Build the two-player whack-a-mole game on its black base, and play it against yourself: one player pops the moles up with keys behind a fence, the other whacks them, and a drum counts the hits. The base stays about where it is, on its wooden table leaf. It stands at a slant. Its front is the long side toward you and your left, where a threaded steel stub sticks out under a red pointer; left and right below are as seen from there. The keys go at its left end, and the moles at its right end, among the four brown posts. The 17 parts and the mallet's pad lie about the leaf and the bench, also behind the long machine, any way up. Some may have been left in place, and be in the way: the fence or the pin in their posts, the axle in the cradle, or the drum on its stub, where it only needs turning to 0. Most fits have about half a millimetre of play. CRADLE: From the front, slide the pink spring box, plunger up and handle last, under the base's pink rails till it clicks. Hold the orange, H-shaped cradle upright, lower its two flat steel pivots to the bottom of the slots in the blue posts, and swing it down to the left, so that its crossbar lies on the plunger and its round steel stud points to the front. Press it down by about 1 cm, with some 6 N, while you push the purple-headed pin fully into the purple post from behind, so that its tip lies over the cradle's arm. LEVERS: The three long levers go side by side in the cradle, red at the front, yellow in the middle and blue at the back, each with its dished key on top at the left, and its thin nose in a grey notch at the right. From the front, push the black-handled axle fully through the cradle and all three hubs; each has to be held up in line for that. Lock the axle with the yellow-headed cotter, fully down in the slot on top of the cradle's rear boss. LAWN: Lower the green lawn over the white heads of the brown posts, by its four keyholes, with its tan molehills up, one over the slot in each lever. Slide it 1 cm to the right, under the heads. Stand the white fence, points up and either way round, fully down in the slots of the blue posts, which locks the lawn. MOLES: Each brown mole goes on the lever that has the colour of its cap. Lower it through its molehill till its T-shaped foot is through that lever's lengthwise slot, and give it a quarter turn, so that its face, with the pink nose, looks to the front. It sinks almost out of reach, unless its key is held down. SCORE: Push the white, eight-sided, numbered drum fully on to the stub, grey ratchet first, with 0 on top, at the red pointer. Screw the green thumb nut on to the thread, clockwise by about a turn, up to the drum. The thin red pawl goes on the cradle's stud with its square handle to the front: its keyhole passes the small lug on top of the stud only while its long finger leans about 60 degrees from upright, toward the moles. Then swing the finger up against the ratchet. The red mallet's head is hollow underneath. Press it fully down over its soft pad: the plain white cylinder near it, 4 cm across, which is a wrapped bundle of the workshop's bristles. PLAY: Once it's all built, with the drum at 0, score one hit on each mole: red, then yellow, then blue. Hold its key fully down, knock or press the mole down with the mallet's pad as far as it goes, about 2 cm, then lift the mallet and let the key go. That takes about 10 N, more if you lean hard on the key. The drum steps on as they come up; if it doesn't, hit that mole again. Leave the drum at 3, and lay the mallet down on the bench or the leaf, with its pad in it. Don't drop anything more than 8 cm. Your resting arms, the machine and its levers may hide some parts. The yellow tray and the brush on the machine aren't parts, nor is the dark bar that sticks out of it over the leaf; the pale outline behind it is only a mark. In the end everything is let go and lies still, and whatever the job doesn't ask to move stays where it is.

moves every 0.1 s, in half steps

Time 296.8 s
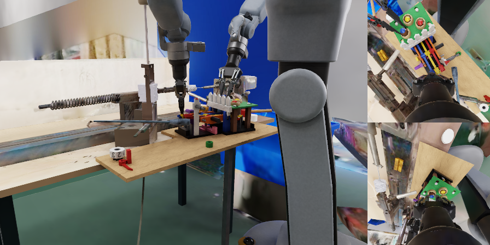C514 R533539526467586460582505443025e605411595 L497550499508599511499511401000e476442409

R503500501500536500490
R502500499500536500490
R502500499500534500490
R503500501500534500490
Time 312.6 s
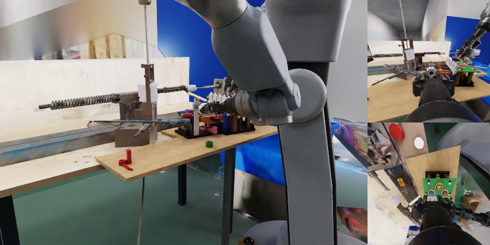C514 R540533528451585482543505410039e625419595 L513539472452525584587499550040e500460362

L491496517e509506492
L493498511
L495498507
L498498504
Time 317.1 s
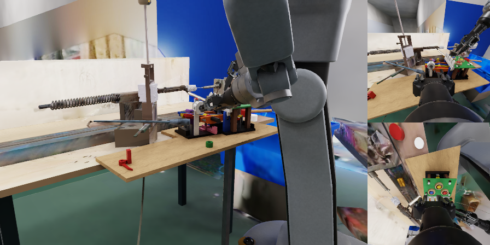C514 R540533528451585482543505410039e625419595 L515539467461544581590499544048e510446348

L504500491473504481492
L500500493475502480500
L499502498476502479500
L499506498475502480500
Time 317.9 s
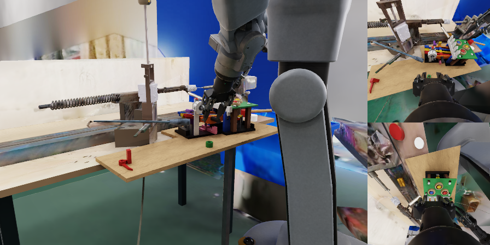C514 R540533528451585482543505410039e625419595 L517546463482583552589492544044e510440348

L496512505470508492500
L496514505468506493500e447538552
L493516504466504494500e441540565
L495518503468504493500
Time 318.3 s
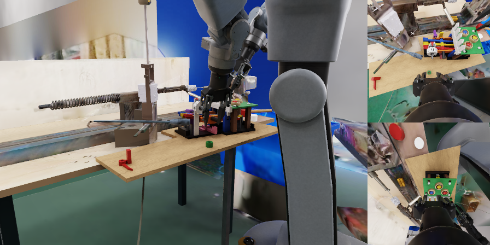C514 R540533528451585482543505410039e625419595 L518550463490595530591496542044e498446359

L490518503469504495500
L488516503473502497500
L489512504480502498500e448488577
L489512502483500498500e450474573
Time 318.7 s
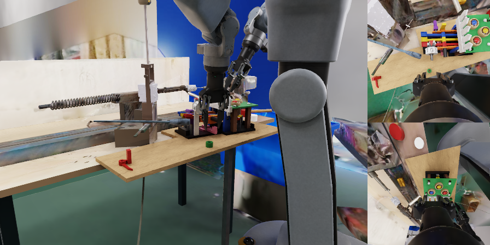C514 R540533528451585482543505410039e625419595 L517553463495599513591499541044e488449375

L487514498481498499500
L492516498482498497500
L493514500485500497500e470478564
L491506501493500500500e479474543
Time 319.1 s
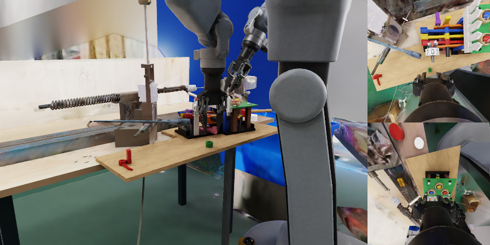C514 R540533528451585482543505410039e625419595 L517556463497600502591502541044e481446386

L491502501
L496502498
hold
hold
L497518499
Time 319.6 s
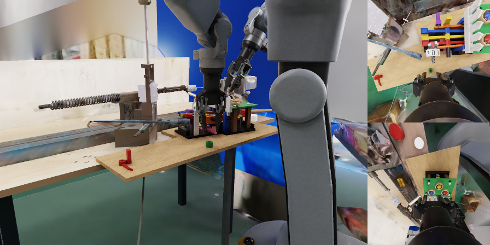C514 R540533528451585482543505410039e625419595 L516556463497600502591502541044e480444389

L496532500498498501500
L500536496e489494529
L499528498e488484530
L493520500501498502500
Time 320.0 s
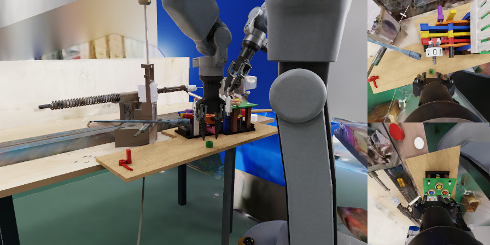C514 R540533528451585482543505410039e625419595 L516562463497600501591502542044e479444393

L496516500
L501516497e492486526
L501514497e489478532
L495512499
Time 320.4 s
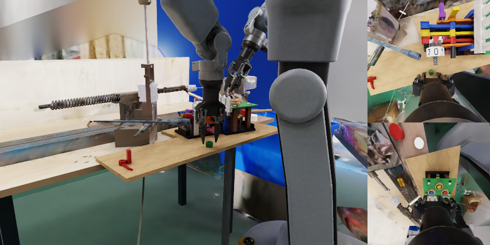C514 R540533528451585482543505410039e625419595 L516565463497600502590502543044e478442396

L497514499
L499512498
L503506498499500498460e493488520
L502504499499500498460e495486519
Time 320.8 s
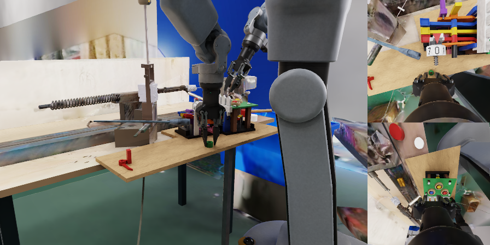C514 R540533528451585482543505410039e625419595 L516567463498600501590502543027e477441398

L496500500499500503469
L497502499499500503480
L502500499500500500480
L503500498499500498480
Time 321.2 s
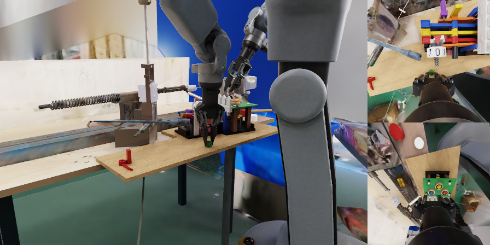C514 R540533528451585482543505410039e625419595 L515567463497600501590503543021e477440400

hold
hold
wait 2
L500490500
L500480500
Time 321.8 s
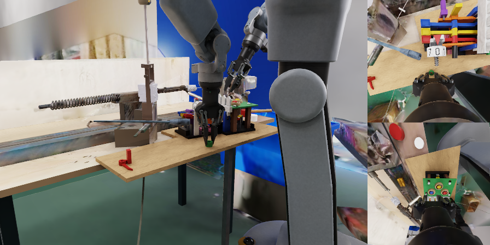C514 R540533528451585482543505410039e625419595 L516566463497600500590502543021e477439399

L500472500
L501470502e497464506
L499450498513494499490e509450456
L498432492524488498490
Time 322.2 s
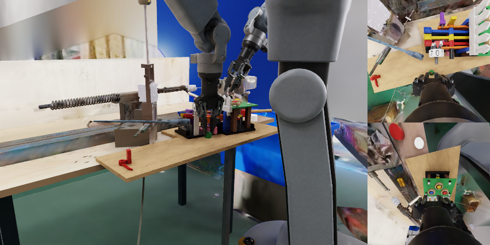C514 R540533528451585482543505410039e625419595 L514557463497600506589500546021e479433393

L503432485529484495490
L506436490534484494490
L506448490534484494490
L508456493534484494490
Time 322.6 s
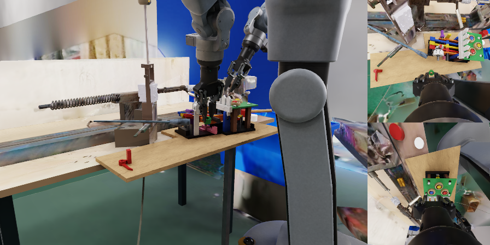C514 R540533528451585482543505410039e625419595 L514546460498595530583485554021e494428363

L506464494534484494490
L502470496535484496490
L502476499535484496490
L502480499535484493490
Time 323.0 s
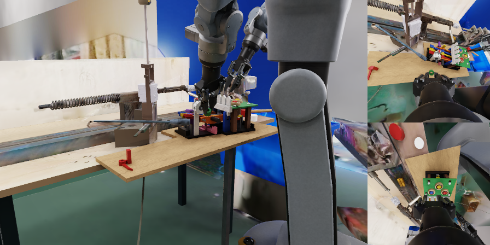C514 R540533528451585482543505410039e625419595 L514539460497585553577468556021e517430342

L502486499534484494490
L497494495532482495490
L500496496532482495490
L497500495531482494490
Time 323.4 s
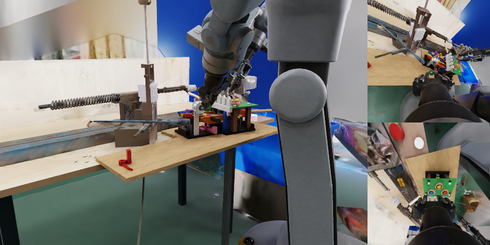C514 R540533528451585482543505410039e625419595 L514536461492568572569451554021e532432335

L500502496531482494490
L497504495532480495490
L500506496529480495490
L501508497528482493490
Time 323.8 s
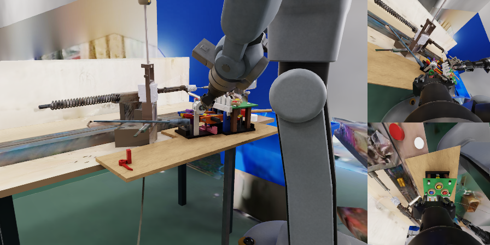C514 R540533528451585482543505410039e625419595 L513535461484552584560438550021e529431336

L502506499529482495490
L503510498527482496490
L510512501526482494490e439560547
L509512504526480494490e528584488
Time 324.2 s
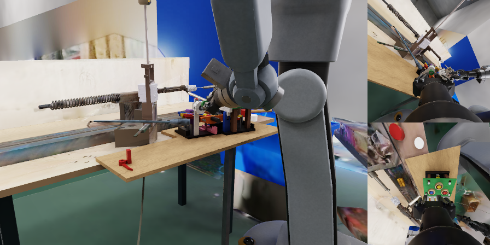C514 R540533528451585482543505410039e625419595 L513535463472531591551424541021e509439348

L503510505529476495490
L498508504534472494490e605608457
L497514506538470494490e631624458
L495518507538468494490e635628470
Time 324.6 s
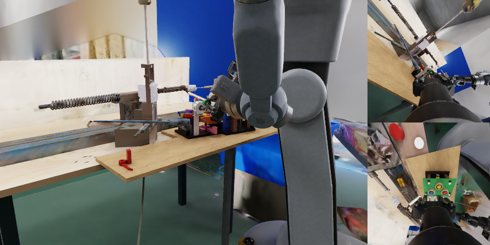C514 R540533528451585482543505410039e625419595 L514535468465515593546417531022e519454345

L491522496531468494490e626608478
L490528487520474495490e607580484
L498530489507484496490e569548495
L497518502504492500490
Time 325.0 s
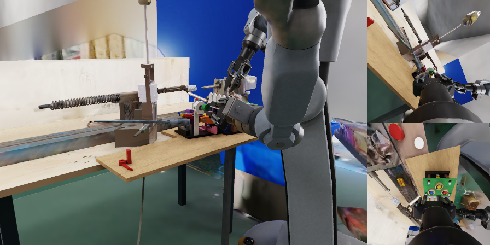C514 R540533528451585482543505410039e625419595 L513539468453505588539412526022e536468342

L499510510506494499490
L500512507506494499490
L501508506506496499490e548524500
L499506503e541514495
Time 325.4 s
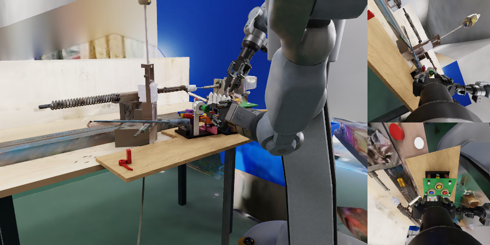C514 R540533528451585482543505410039e625419595 L514540470451501587538410523022e541474344

L497504495
hold
hold
hold
L499502503
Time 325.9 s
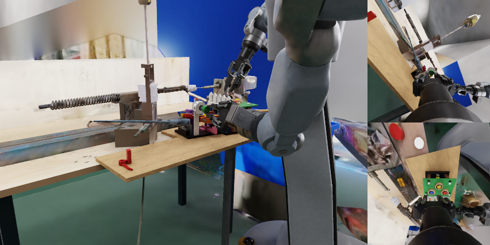C514 R540533528451585482543505410039e625419595 L514540469450501587538410523022e543474343

L500502507
L502500511
L503500512e540512497
L500500512e549512497
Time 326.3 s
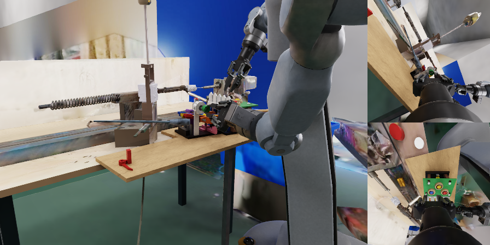C514 R540533528451585482543505410039e625419595 L514540472451501587538410523022e546475343

L496502505
L494500506
L495500507
L493498508e538510501
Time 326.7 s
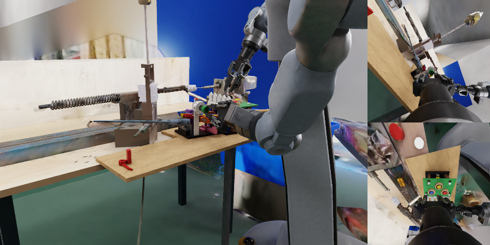C514 R540533528451585482543505410039e625419595 L513541473451502587538410523022e550477343

L494498510e545510502
L495500503497498506490
L497500502492498514490
L498500501482498536490e533506501
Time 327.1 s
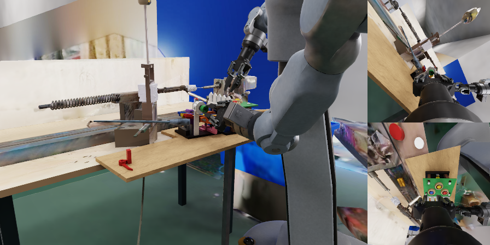C514 R540533528451585482543505410039e625419595 L513541474451501587546416528022e555478343

L497500499471498554490e545508502
L495500499469498558490
L495500499469498558490
L496500498468498560490e565510508
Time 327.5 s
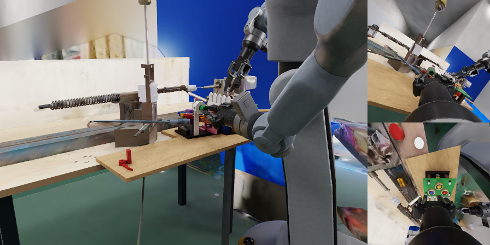C514 R540533528451585482543505410039e625419595 L512540474451500587576452543022e562479344

L496500498470498559490e591512514
L495500496469498558490
L495500496467498559490
L494500497468498560490e580512525
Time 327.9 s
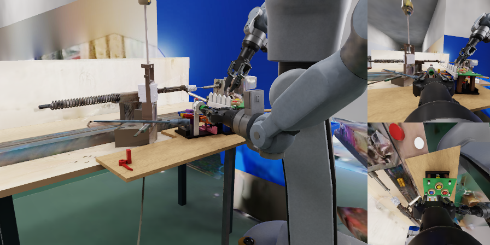C514 R540533528451585482543505410039e625419595 L513539474451498587587501549022e577481347

L494500497470498559490e581512532
L495500496467498559490
L495498496467498559490
L494498497470498559490
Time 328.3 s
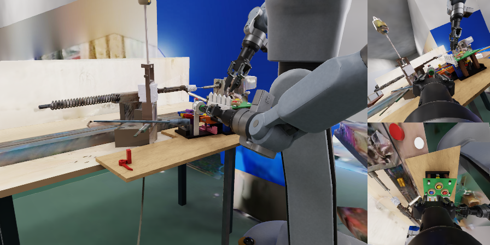C514 R540533528451585482543505410039e625419595 L513539474453498588575550542022e590483352

L494498497470498559490
L494498497468498560490e505500501
L495498496468498560490e493496492
L496498498470498559490
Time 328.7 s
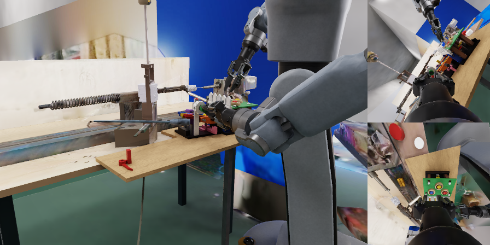C514 R540533528451585482543505410039e625419595 L514539475454497589543586525022e593483354

L496498498470498559490
L496498498467498559490
L496496498467498559490
L496496498470498559490
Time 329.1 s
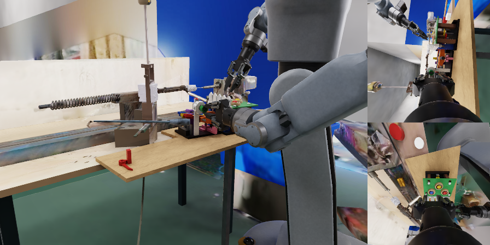C514 R540533528451585482543505410039e625419595 L514539475455498589501600502022e594483355

L496496498470500559490
L496496498468500560490
L496496498468500560490
L496496498468498560490
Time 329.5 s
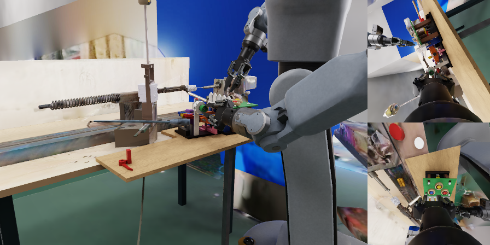C514 R540533528451585482543505410039e625419595 L515540476456499590462591482022e594483355

L496496498468498560490
L496496498468498560490
L496496498468500560490
L497496499470500559490
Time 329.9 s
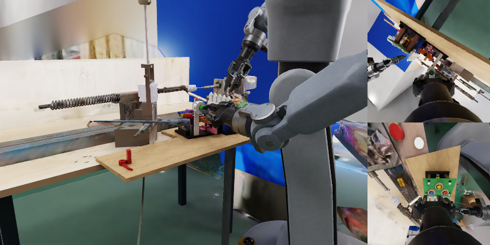C514 R540533528451585482543505410039e625419595 L515541476456501590424553462022e595483355

L496496498470498559490
L496496498482498533490e528504521
L496498498498498508490e520502514
L496498498
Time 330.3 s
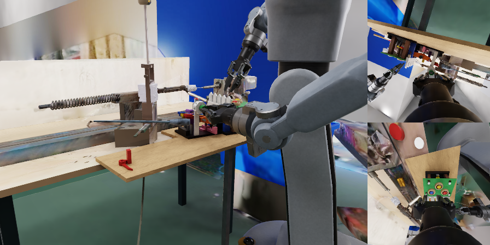C514 R540533528451585482543505410039e625419595 L514541476455502590416532457022e599484358

L496498498
L496496498
L496496498
L496498498
L496498498
L496496498
L496496498
L496498498
L496498498
L497496499
L497496499500498500528
L496498498500498500528
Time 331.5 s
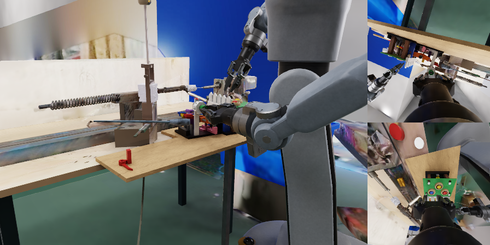C514 R540533528451585482543505410039e625419595 L514541476455502589416532457033e599484358

L497498499500500500523
L500498500500500500507
hold
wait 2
L501502502507500489500
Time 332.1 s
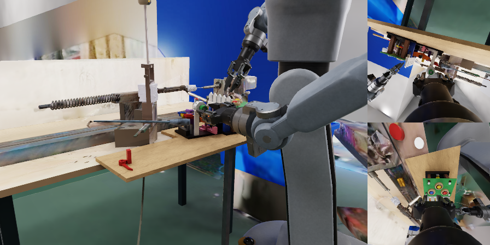C514 R540533528451585482543505410039e625419595 L514540475454501589417534457047e599484358

L502504503514500476500
L505506504531500445500
L504502502545500418500e494500497
L506502503548504412500e494500497
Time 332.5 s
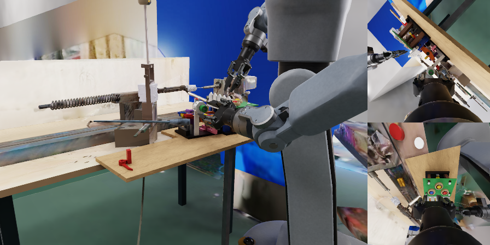C514 R540533528451585482543505410039e625419595 L514540476454500589443577471047e597484357

L504498502549502413500
L501500502549500413500
L504500502547502414500
L504500502549502413500
